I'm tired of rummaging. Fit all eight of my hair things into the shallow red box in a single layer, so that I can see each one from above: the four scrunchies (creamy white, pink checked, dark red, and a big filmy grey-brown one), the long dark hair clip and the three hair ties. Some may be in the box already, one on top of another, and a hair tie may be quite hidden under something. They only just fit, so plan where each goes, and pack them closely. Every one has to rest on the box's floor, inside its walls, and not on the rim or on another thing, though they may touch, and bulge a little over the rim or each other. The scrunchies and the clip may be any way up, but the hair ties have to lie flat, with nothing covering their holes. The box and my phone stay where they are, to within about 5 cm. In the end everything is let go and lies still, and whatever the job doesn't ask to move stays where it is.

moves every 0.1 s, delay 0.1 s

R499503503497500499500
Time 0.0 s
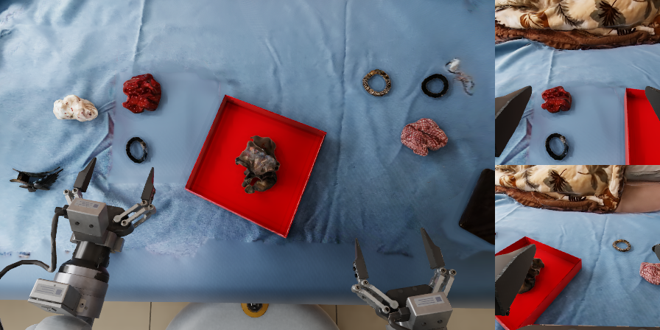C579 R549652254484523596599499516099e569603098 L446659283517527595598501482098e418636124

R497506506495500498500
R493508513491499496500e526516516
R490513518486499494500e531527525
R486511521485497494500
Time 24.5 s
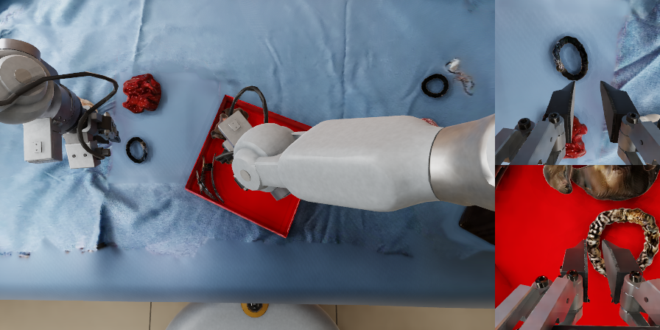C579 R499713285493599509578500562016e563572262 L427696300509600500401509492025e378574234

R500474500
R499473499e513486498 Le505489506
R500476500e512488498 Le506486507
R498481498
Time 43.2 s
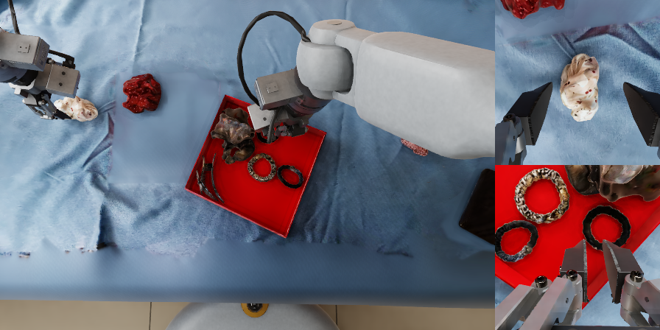C579 R510699305479598495471499596017e575568259 L406691319510600500486501401066e381587235

R499486500e509498497 L493500503
R498494500 L493500504500498499500
R499499498 L491499504
L490499504499498500500
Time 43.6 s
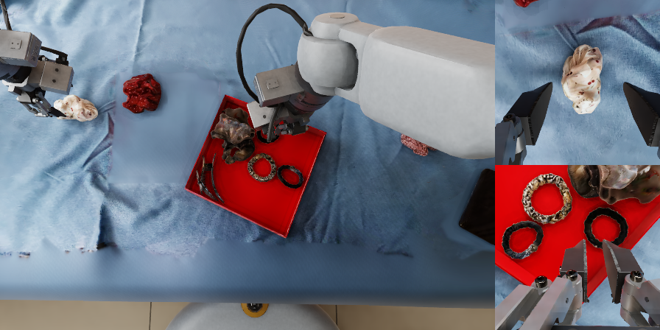C579 R510695304479598494471500596017e578567259 L404691320510599500488501401066e382587236

L493500504
L497500504
L496499503500499500506
L495499503500498500506
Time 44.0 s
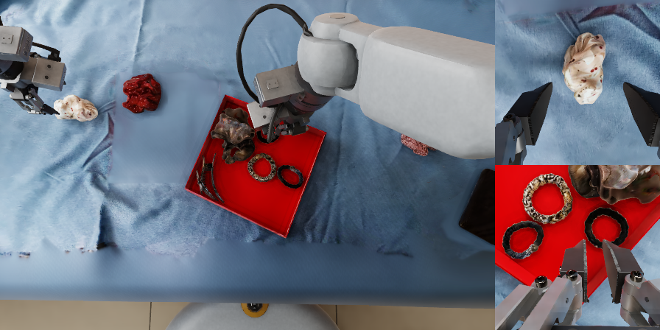C579 R510695304479598494471500596017e578567259 L400691321510599499490500401066e383587237

L495499503
L495499503e502494504
L498499503e502494503
Re502505499 L499499503
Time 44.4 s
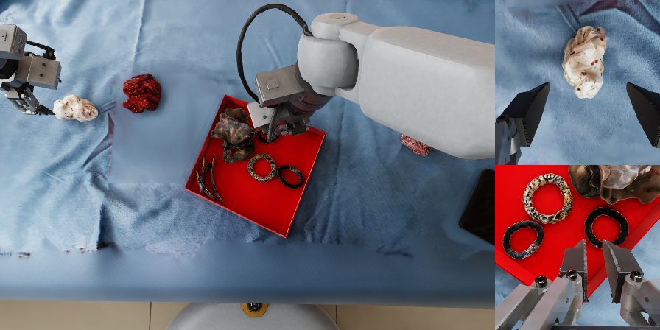C579 R510695304479598494471500596017e578567259 L398691321510599499492499400071e383586237

Re502505499 L501500502
R499502499 L501500502
R500502499 L501500502
L502500502
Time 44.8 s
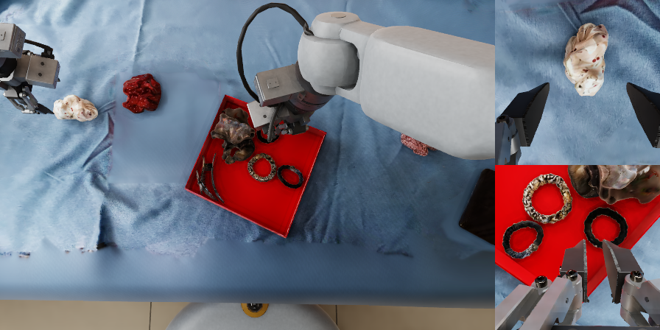C579 R510694304479598494471500596017e579568258 L397691322510599499492500400071e383586238

hold
hold
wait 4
L501506500
L501512500
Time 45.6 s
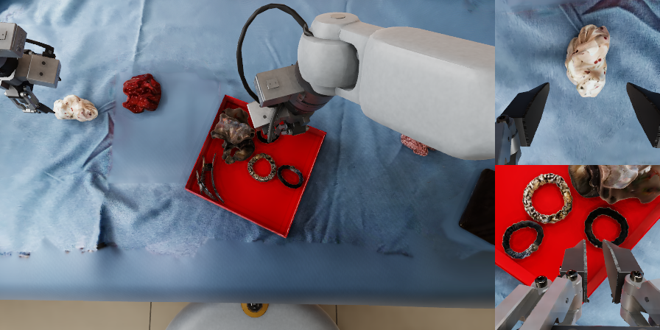C579 R510695304479598494471500596017e579568258 L398691322510599499491500400071e384586238

L502522498
L502528498500501500500
L502529498
L500527498
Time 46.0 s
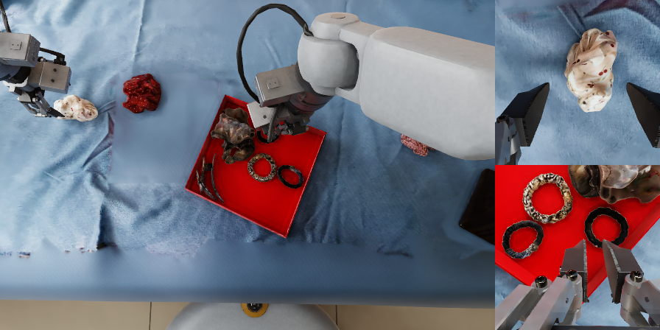C579 R510695304479598494471500596017e579568258 L399699323510599500490501400071e386589239

L499521498
L499518498
L499509499499500500460
L499504499499500500460
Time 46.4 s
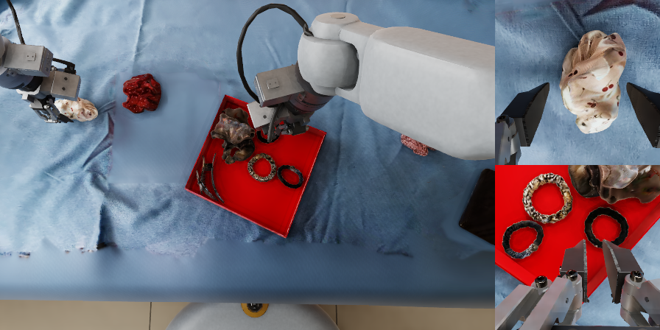C579 R510695304479598494471500596017e579568258 L400708322511599499490500400066e389594241

L498500499500499500460
L499500498500500500474
L499501498500500500476
L499501499500500500476
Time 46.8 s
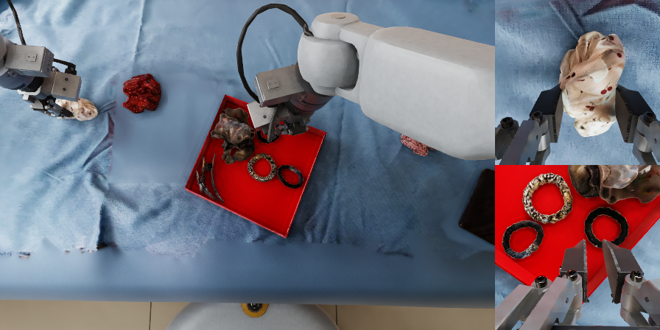C579 R510695304479598494471500596017e579568258 L400708322511599499490500400041e390594241

L499500499500500500476
L499492499
L499483499
L500477501
L502477501
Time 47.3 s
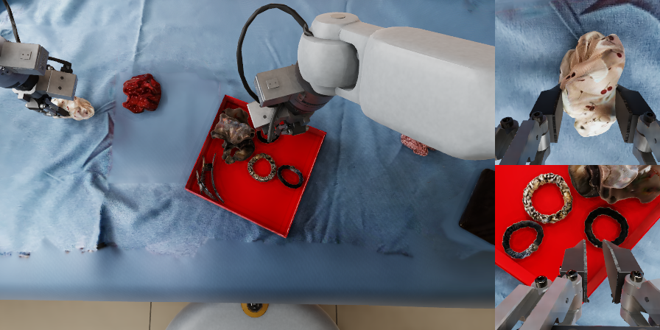C579 R510695304479598494471500596017e579568258 L399704322511599499490500400041e388592240

L502486501
L501495501
hold
hold
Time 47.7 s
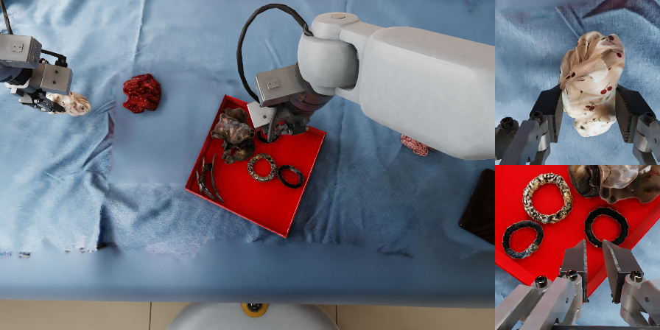C579 R510695304479598494471500596017e579568258 L399700322511599500490501400041e386590239

R509500500500500499505 L508499496499502500490
R518500500501499498505 L515499493499504500490
R524500500501499497510 L525497489500508501490
R524499500501498498508 L530497485501510501490
R523498500501498498505 L535497486501511500490
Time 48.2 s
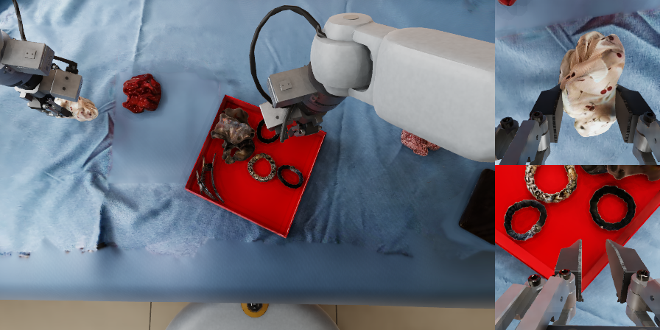C579 R517695304482598495471500596025e582567257 L406699319509600498483500401041e385589238

R524499499501499497509 L535497485500511500490
R523499499501498497508 L535496485500511500490
R524499499501498498506e516499493 L535496485500511500490
R515498499e512501495 L522498491500507500490
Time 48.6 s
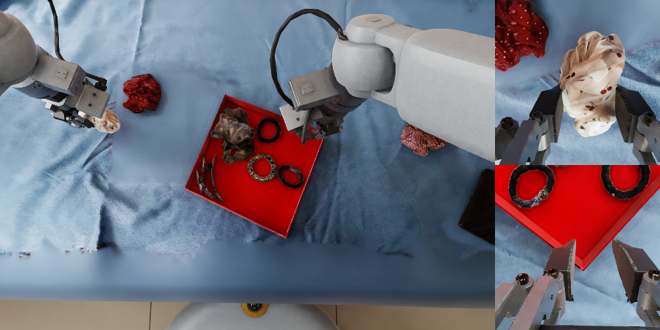C579 R528695305486599496469499595034e586565255 L419698312509600497468500405041e383587237

R512499498500499499509 L522498491500507500490
R516500498501498498508 L527497487500509500490
R525499500501498498506 L536496484500511499490
R516499500 L523497490500507500490
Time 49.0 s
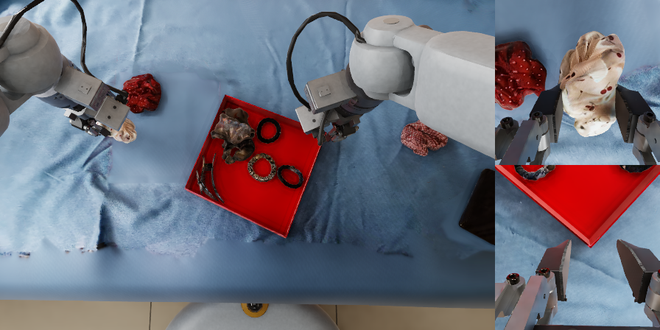C579 R535695304489599497467499594042e590564253 L429697307508600496458500409041e383586237

R515499499501499498508 L523498490500507500490
R519499500501498498508 L527497487500509500490
R524499500501498497506 L536497484500511500490
R515499500 L523497490500507500490e503504502
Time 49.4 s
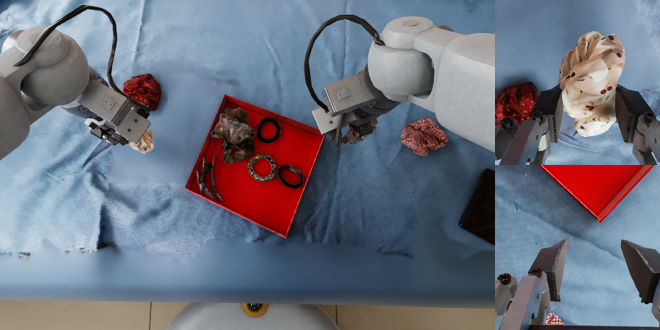C579 R543695304492600498465499594050e594563252 L439696302508600495447500415041e384586238

R513499499501499499508e510501494 L522498489500507500490e503504502
R519499499501498499508e513501493 L527498487500509500490
R523500498500499498505 L536497483500511500490
R513500498 L523497489500507500490
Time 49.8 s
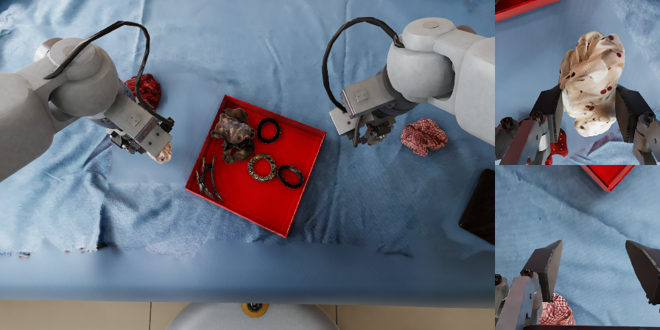C579 R551695305495600499464499593057e598563249 L450695297507600494438500422041e386587240

R513498500501499499508 L521497489500507500490
R519498500501498498508 L526497487500509500490
R524499500501498497506 L536496484499512499490
R513499500 L521498490499507500490
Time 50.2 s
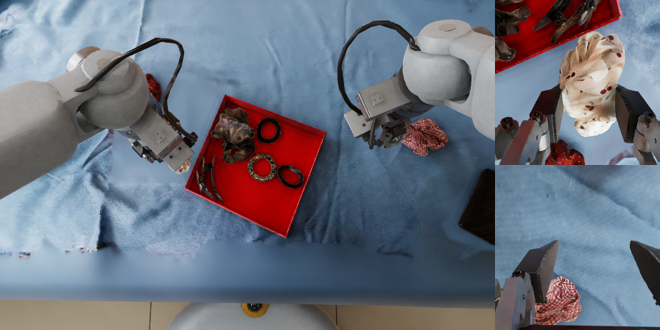C579 R557695305497600500463499593064e600562248 L458694293507600494430500428041e389587243

R513499500501499499507e509501494 L520498491500506500490
R518499500501498499507e511502493 L526498487500509500490
R522500498500499498505 L536496483500512500490
R512501498 L521497489500507500490
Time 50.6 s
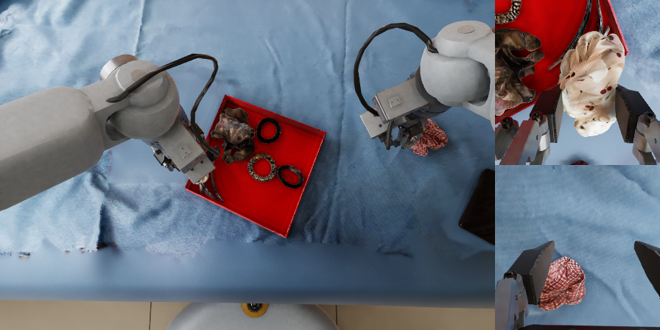C579 R566694305500600501461499592071e603561245 L470694287506600492421500439041e394587246

R513499500500499499508 L520498490500507500490
R518498502501499498508 L525498488500509500490
R525499502501499497506 L535496483499511500490e522495515
R514499501 L520497490500506500490e514492510
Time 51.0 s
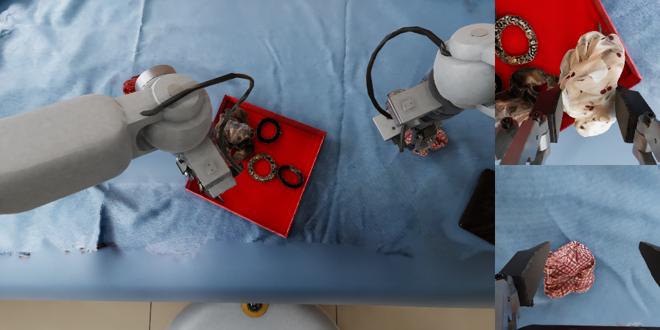C579 R573695304503600501460500592078e605561244 L481693282505599491414500449041e400588250

R514499501501499499505 L517508493500506500490
R517498502501499499500 L520519491500507500490
R513499500 L518515491500505499490
R512499501501499499500e506502495 L504518497
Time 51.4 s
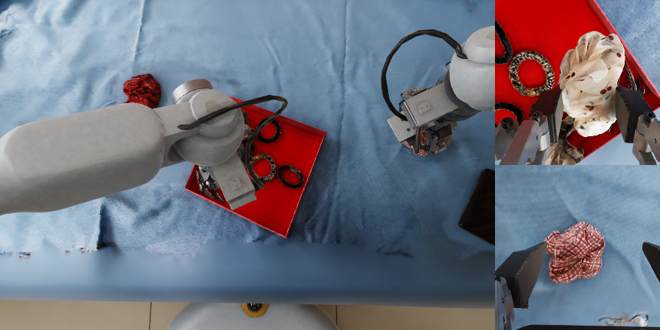C579 R579695304505600502459500591083e607560242 L489696278505599491410500457041e407589254

R514498502501498498500 L499526502
R514500499500499499506 L499526499
R511501499500499499506 L500518499
R512500500501500499506 L500508501500500500519
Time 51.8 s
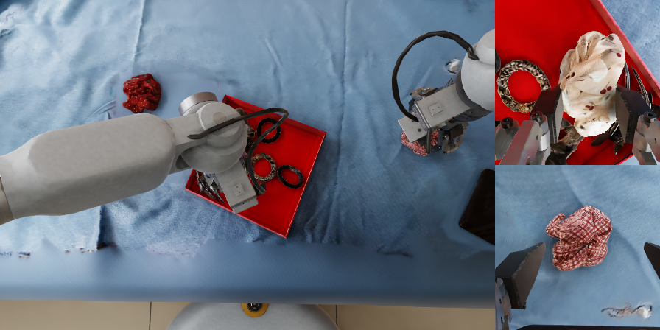C579 R584694304507600503458500591086e609561240 L489705278505599491410500457041e409593254

R509499501 L500503500500500500519
R508498501500499499500 L501500501500500500516
R507499501 L501500500500500500505
R507499502 L501492501
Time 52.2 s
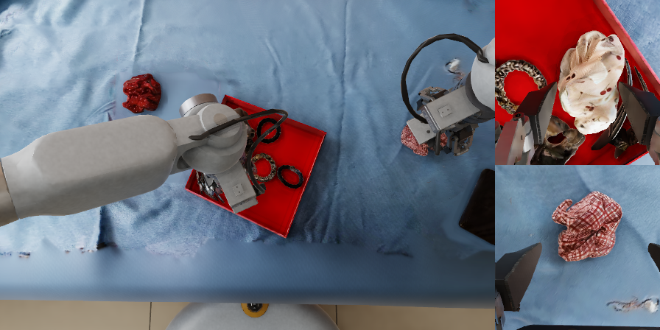C579 R588695304508600503457500590090e610561239 L489706278505599491410500457058e409593254

R507499501501499499500 L500483501
R505499501 L499475503
L499474503
R498499500 L500477502
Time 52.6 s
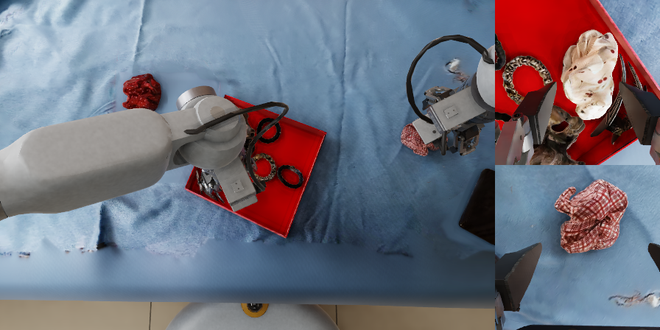C579 R591695304509599504457500590090e611560239 L489701278505599490410500457059e408591254

R498499500 L500481501
R498499500 L499485501
L500490501
L499492500
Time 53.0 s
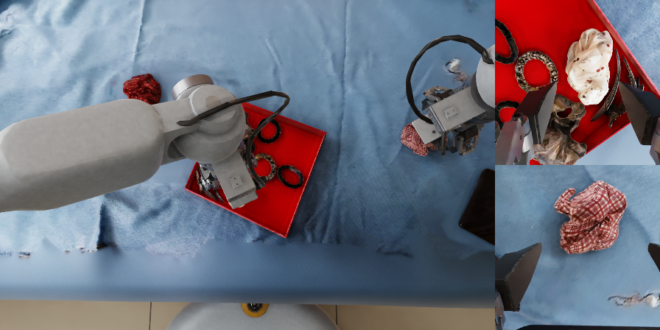C579 R591694304509599504456500590090e611560239 L489693279505599491410500457059e407586254

L499492499e500489502
L499491500e501487503
L500492501
L501493500
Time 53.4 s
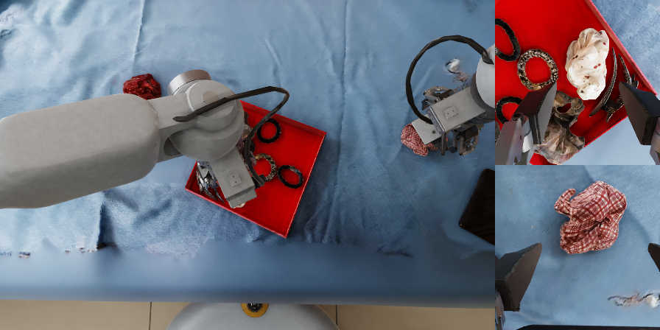C579 R591694304509599504456500590090e611560239 L489689279505599491410500457059e406583254

L501494500
L500496500
hold
hold
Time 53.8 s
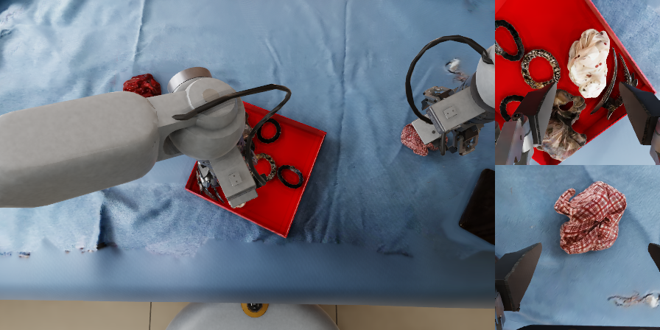C579 R591694304509599504456500590090e611560239 L489688279505599491410500457059e406582255

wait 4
R501506500
R501512501500501500500
R503522500
R504527500
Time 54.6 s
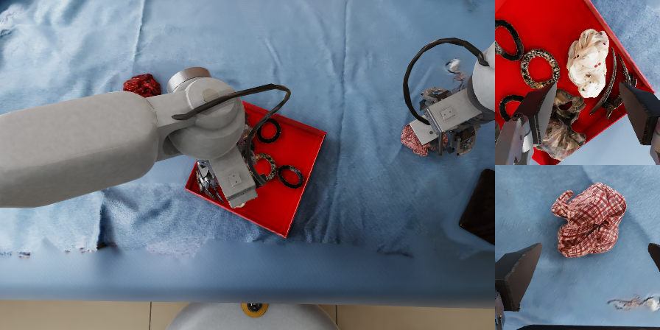C579 R590697305509599505457500590090e610562240 L489688279505599491410500457059e406582254

R505528500
R504526501
R503521501
R503518501
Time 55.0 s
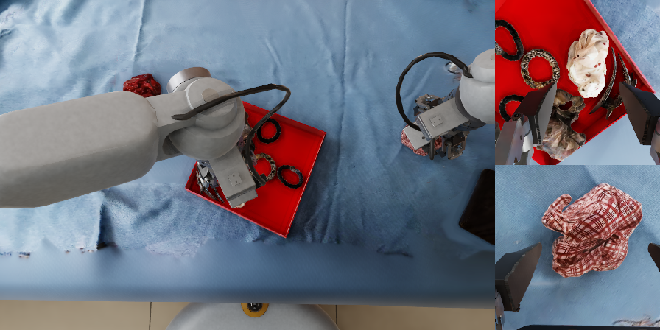C579 R591708305509599504457500590090e607568242 L489688279505599491410500457059e406582254

R503510501500501500460e500511499
R502504500500501500460e502507498
R501500500500501500463
R502501499500500500474
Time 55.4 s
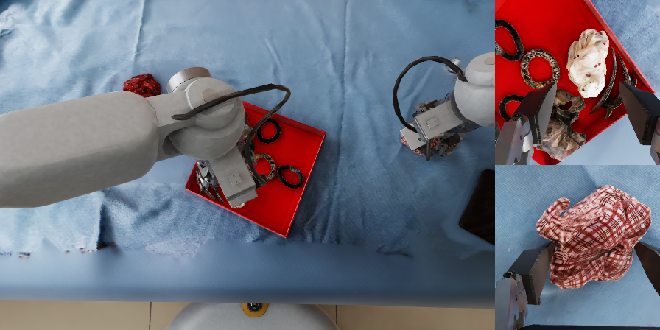C579 R592711305509599505457500590070e607571243 L489688279505599491410500457059e406582254

R502501499500500500475
R502501499499500500475
R501502499499500500475
R501493499
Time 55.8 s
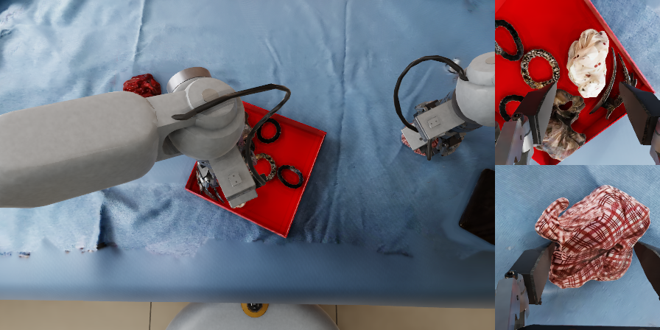C579 R592711305509600504457500590070e607571242 L489688279505599491410500457059e406582254

R500484499
R500477501
R499475502
R499485501
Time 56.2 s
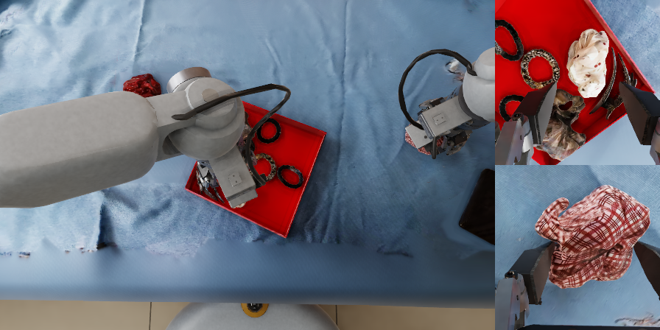C579 R592705305509600504458501591069e608568241 L489687279505599491410500457059e406582254

R499494501
hold
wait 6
R492500500 L495501505500503500500
R484500499500499500490 L490502510501506500500
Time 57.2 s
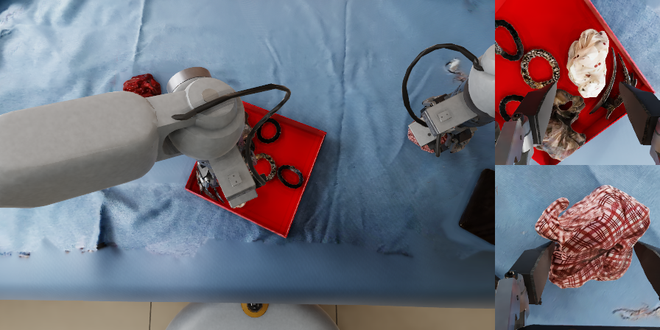C579 R592702305509599504458500591069e609566241 L489687279505599490409500458059e406582254

R471500497500497500490 L482504517502508501507
R463499497500497501490 L480505519502510501507
R463499497500497501490 L481505520502510500505
R465499497500497500490 L481504520502510500506
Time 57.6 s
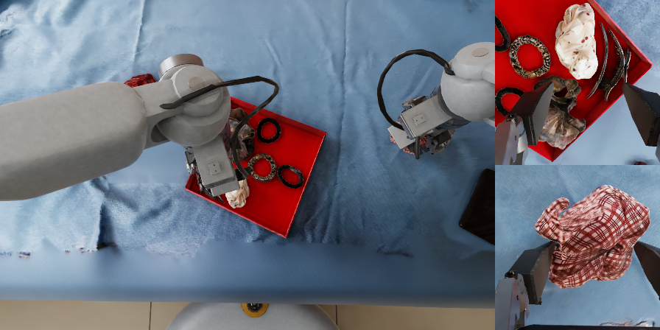C579 R581702304509599504454500589069e606566243 L482689285503600492404501471064e404580254

R463500496500497500490 L479505520502510501505
R460500497500496501490e491508507 L479505521502510501500
R476500497e497508502 L487503513501506500500
R475501496 L486503513501506500505
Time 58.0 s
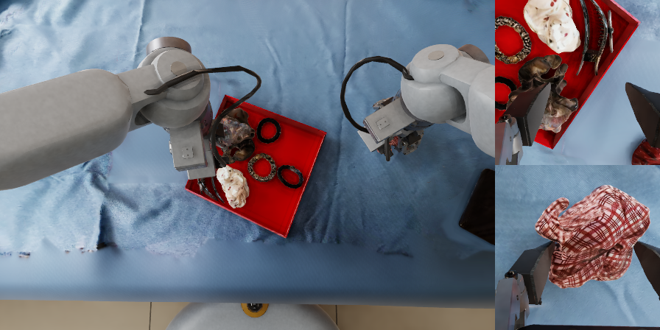C579 R568702304509599505450500587069e601567247 L475690292501600494401500485069e403580253

R469501497500498500490 L483504516501509501505
R459501495500496501490 L478505520502510501500
R476501495 L487503513501506500500
R477501496499498500490 L486503512501506501505
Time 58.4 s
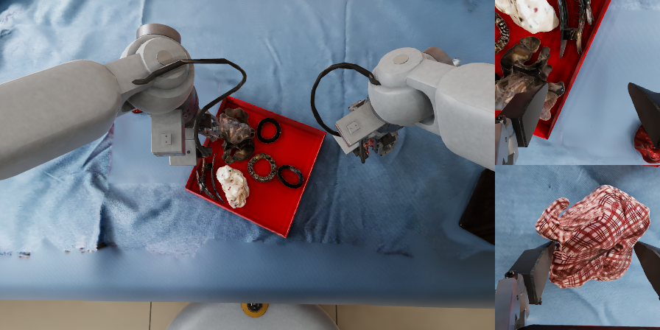C579 R556701303509599506447500585069e597568250 L469692299500600496400500497073e402579253

R470501496499498500490 L484504516501509501505e502494502
R460501496500497501490e483510509 L480505520501510501500e503492502
R477501497e493508504 L487502513501506501500
R476502496500498501490 L487503512501506501505
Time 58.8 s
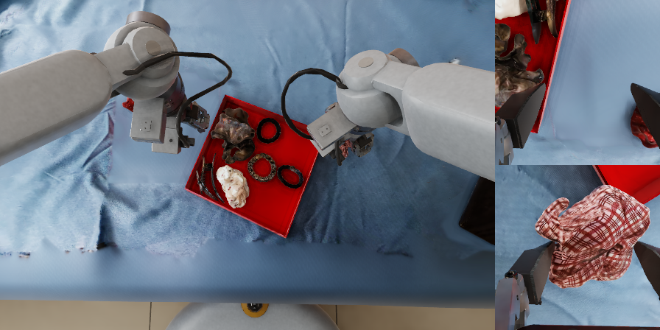C579 R545701302509599506445500583069e591570253 L462693305499600498400499509078e403576254

R470501497500498500490 L484504516501510500505
R461500496500497500490 L478504520501510501500
R477501498 L479499517502507504500
R478503498500498500490 L479501515502506504505
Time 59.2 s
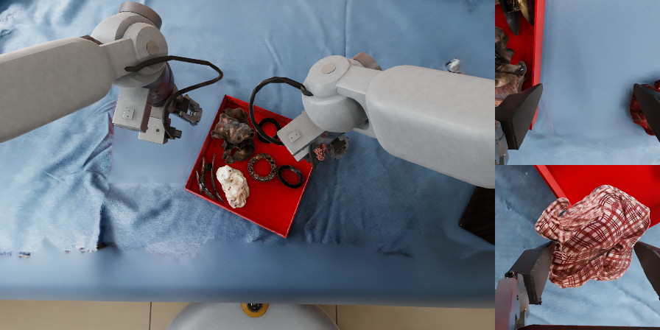C579 R534701301508599506442500581069e586571256 L459695310500600498402500520082e411564257

R472505498500498500490 L482504515501509501505e532480509
R465505496e480514506 L479503518501510502500e531483508
R481516498499499500490e488521502 L476501520502509503500
R493528500 L480503518501509502500
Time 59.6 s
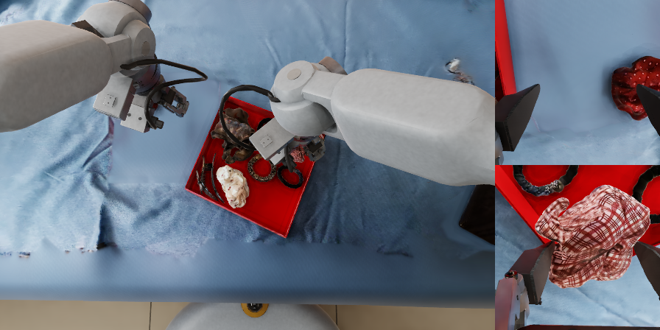C579 R523703301508599506439500579069e579575258 L451695317497600501406496533086e422557260

R499527500 L484503515500508501505e514502504
R500519501 L486503513500507502505
R501510501501501500514 L487502512501506502505
R502505500500501500513 L489503510501505501500
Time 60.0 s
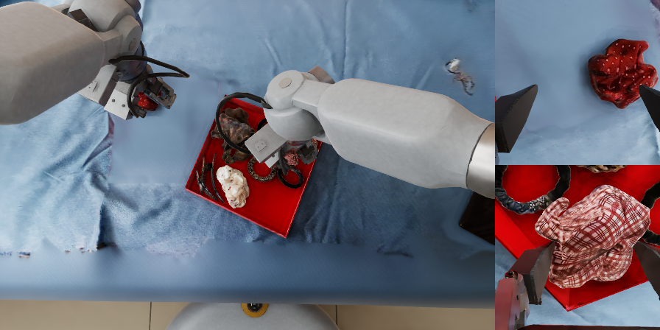C579 R521711301508599506439500579070e576581258 L444696323495600503410494544090e426558261

R501502499500500500511 L491502510500505501500
L490502509500505501500e511503503
R500493499e507501498 L491502509501505501500e512502503
R499484498e510496498 L490502509501505501500
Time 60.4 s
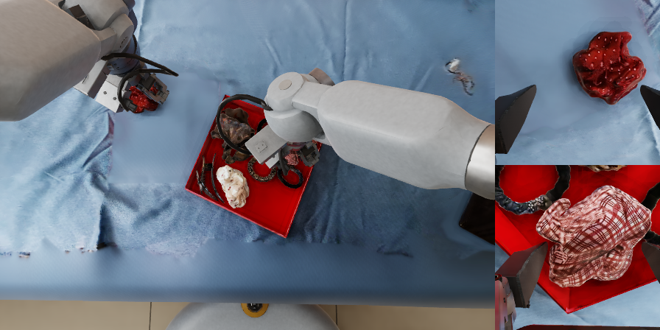C579 R522711301509599506439500579081e576581258 L441697327494600504414493550092e428559262

R496476498 L493501507500503501505
R496473500 L496501504500502501505
R497474501 L498501503
R497480499 L498501502
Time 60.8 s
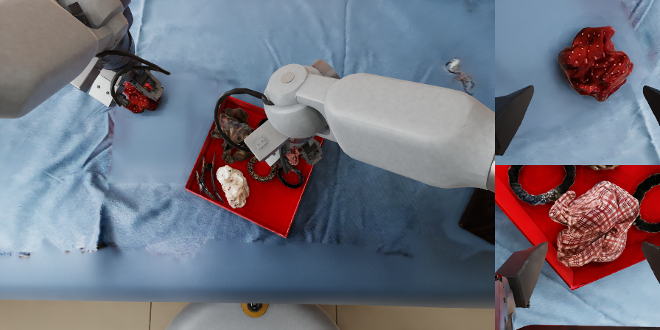C579 R522703300509599506439500579081e579578258 L438698329493600505416492553096e429560262

R497484499 L499501501500502500500
R498487500 L499501501e508500502
R499489501 L498501501e509500502
R499491500 L498500502500501501500
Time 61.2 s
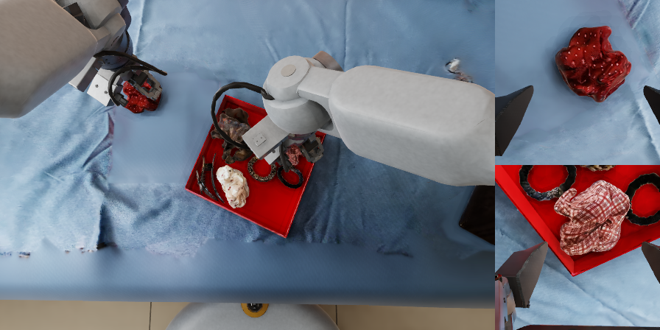C579 R521697300509599506439500579081e581574257 L437698330494600505417492555096e430561262

R499491500 L498500503
R499491500 L500500502500502500500
R499494501 L499501501
R499497500 L498501501
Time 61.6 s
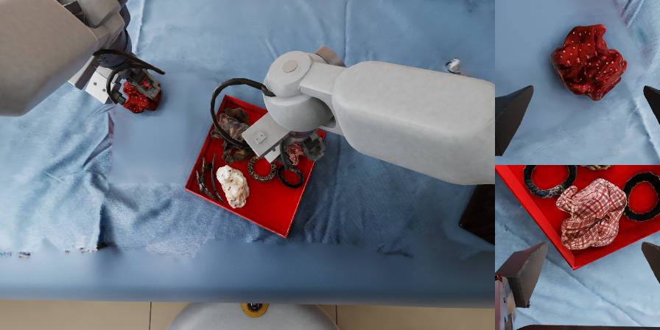C579 R521694300509599506439500579081e581572257 L437698331493600505418491556096e431561262

L498501502500502500500
L498501502
hold
hold
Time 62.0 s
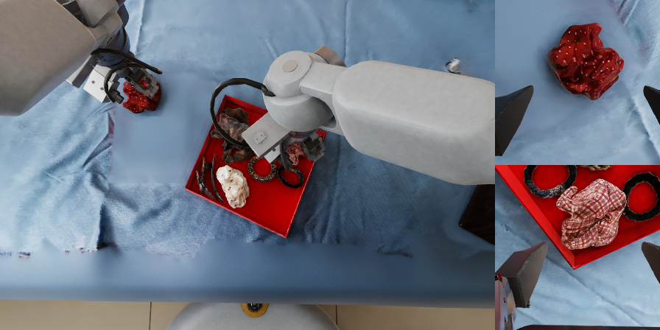C579 R521694300508599506439500579081e582572257 L436698331493600506419491557096e431561262

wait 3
L500506500
L500512500
L499521500
L498526502
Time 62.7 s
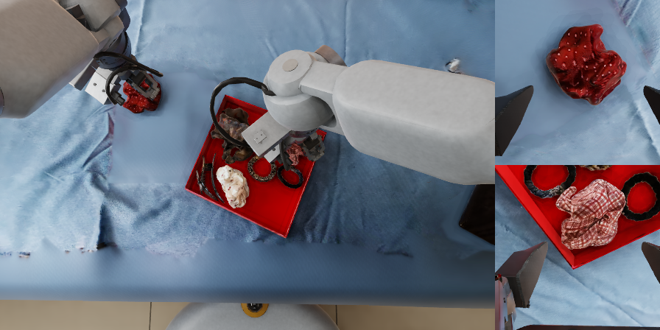C579 R521693300508599506439500579081e582572257 L436702331493600505419492558096e432565263

L497527502
L497525503
L498519503
L499515502
